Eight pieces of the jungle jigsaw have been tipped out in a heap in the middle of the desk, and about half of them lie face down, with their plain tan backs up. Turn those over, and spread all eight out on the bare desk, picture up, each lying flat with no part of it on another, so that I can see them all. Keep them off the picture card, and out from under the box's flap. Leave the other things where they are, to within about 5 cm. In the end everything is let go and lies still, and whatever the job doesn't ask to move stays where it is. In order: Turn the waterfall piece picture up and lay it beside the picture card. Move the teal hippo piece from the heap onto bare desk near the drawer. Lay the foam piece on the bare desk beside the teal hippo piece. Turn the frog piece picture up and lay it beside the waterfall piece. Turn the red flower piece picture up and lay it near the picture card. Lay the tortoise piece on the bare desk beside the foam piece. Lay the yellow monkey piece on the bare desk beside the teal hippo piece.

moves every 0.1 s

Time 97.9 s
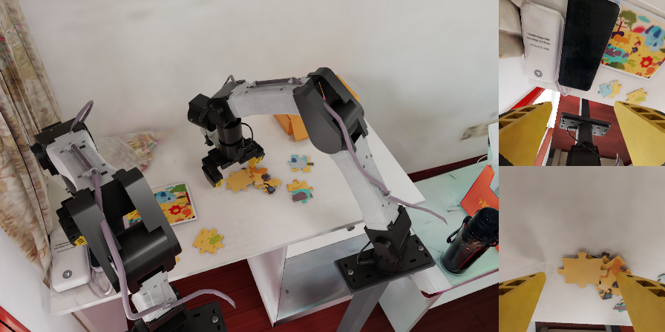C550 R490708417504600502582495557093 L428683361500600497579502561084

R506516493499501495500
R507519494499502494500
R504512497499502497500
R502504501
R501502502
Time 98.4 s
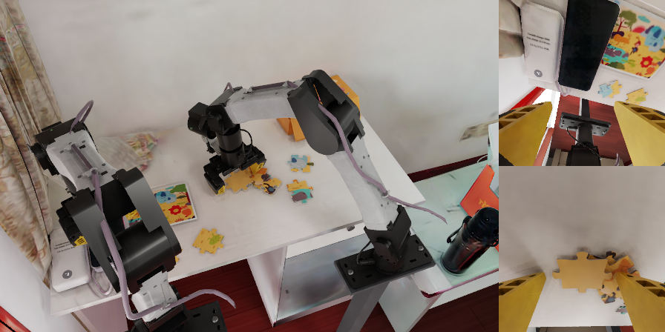C550 R491712415509600501582492557093 L428683361500600497579502561084

R501502502
R501502502
R501502502
R501502502
R501502502
R501502502
R501502502
R496467512503497508500
R490433522505493516500
R502425517504486517500
R515426512503481517500
R523442506503474514500
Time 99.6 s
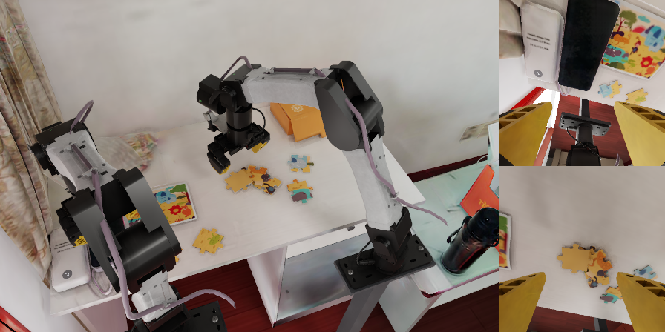C550 R494695420496600505575500566093 L428683361500600497579502561084

R528462500502470511500
R523504492497479501500
R515535486494489493500
R508538486494498491500
R504531489495501492500
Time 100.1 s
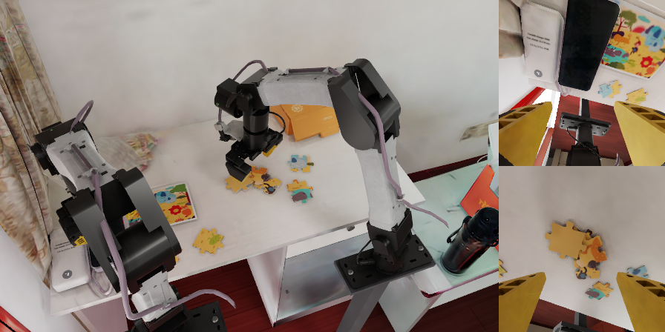C550 R502699416498600500562502579093 L428683361500600497579502561084

R501514495498502496500
R500502500
hold
hold
hold
